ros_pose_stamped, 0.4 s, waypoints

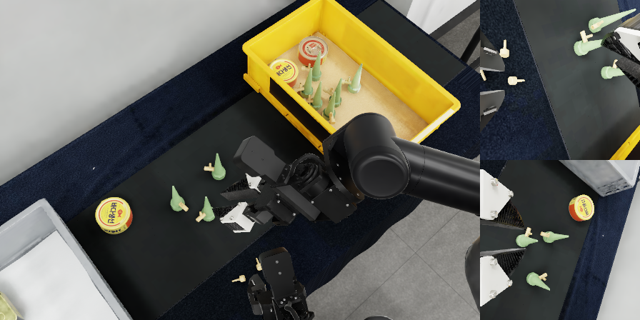R 508 -3 117, 54 23 -81, 39 -92 -1, 31. L 359 12 42, 59 -24 -77, -38 -93 0, 25. Camera 172 233 1117, 35 -29 -89, -64 -77 0
right_pose: {position: {x: 0.5084, y: -0.0031, z: 0.1174}, orientation: {x: -0.933, y: -0.189, z: -0.300, w: 0.064}}
right_gripper: {position: 0.0314}
left_pose: {position: {x: 0.3592, y: 0.0121, z: 0.0418}, orientation: {x: 0.923, y: -0.179, z: 0.334, w: 0.067}}
left_gripper: {position: 0.0249}

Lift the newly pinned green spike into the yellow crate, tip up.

right_pose: {position: {x: 0.5132, y: -0.0017, z: 0.1113}, orientation: {x: -0.932, y: -0.189, z: -0.302, w: 0.062}}
right_gripper: {position: 0.0323}
left_pose: {position: {x: 0.3598, y: 0.0119, z: 0.0421}, orientation: {x: 0.923, y: -0.179, z: 0.334, w: 0.067}}
left_gripper: {position: 0.0248}
